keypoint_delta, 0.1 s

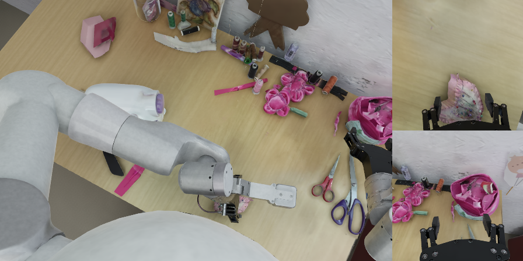R 375 718 182, 25 59 77, 95 0 -31, 71. L 102 851 66, 33 94 -6, -11 -3 -99, 71. Camera 905, 0 96 27, 100 0 0

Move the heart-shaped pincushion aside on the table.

L500505499501499498501500499
